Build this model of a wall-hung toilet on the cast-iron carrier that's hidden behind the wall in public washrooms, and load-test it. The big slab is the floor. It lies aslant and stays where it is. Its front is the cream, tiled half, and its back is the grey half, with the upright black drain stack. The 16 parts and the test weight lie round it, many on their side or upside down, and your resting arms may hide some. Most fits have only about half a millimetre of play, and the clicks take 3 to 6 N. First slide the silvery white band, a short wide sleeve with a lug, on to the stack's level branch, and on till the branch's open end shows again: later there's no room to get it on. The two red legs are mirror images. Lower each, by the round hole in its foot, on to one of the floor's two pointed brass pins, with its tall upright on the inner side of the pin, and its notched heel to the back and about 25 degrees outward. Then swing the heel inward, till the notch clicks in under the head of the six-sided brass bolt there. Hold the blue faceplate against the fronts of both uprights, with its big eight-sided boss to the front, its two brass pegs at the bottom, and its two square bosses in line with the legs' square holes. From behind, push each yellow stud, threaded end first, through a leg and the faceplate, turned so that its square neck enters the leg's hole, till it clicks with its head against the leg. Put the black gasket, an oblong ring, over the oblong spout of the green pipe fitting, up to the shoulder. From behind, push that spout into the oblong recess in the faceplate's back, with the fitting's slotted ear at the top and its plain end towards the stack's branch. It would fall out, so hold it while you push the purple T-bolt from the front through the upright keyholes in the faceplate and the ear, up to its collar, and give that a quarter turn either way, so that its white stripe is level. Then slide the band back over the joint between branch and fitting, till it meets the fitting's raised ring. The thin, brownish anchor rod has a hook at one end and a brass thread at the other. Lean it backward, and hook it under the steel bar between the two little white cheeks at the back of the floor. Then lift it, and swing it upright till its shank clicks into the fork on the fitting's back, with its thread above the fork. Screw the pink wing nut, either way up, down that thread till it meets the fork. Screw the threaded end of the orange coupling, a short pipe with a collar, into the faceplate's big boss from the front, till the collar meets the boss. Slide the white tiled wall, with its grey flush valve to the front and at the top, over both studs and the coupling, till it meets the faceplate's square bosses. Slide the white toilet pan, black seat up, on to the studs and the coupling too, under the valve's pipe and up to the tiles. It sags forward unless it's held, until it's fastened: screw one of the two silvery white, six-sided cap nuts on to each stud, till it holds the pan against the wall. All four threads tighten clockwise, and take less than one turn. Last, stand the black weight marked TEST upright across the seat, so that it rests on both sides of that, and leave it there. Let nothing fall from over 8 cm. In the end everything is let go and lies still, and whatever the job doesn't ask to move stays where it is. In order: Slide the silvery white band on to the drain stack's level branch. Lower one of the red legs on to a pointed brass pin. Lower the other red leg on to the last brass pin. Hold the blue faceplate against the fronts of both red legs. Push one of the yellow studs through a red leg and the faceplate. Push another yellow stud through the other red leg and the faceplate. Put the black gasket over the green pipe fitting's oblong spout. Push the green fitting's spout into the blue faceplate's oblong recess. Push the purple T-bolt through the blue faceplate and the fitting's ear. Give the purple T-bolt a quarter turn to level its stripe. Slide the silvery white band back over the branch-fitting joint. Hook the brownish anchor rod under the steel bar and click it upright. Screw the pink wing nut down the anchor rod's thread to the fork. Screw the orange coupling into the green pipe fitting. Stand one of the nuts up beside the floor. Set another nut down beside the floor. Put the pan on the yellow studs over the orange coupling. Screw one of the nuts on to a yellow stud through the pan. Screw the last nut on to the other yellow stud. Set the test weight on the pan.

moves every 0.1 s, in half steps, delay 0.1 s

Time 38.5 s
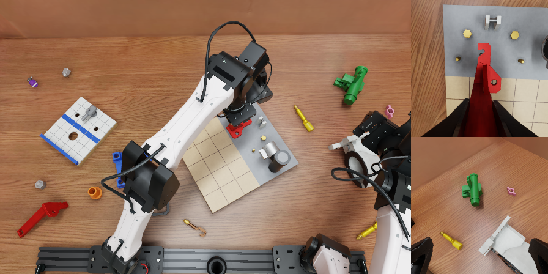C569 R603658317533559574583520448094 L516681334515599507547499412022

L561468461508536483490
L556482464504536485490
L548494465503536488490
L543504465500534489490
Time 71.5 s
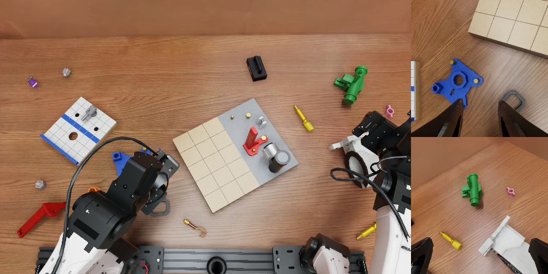C569 R603658317533559574583519448094 L460677291508588547574526438035

L446480492490460478500
L456478496495468478500
L468480497495476480500
L487480501500490485500
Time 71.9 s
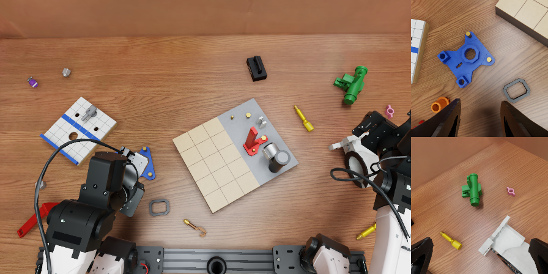C569 R603658317533559574583519448094 L447677287503591542590516460038

L494478505501496488500
L492480506502496490500
L489480505502494490500
L492480506502496490500
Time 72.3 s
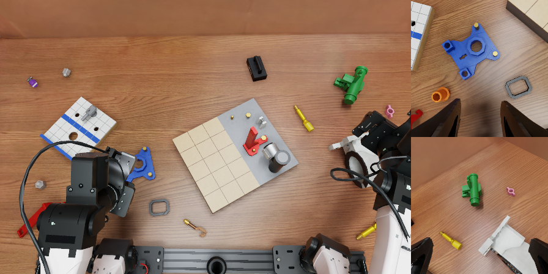C569 R603658317533559574583519448094 L443677286503592540594512467038

L494480507503498492500
L495480509503498492500
L494482507503498492500
L494482507503498492500
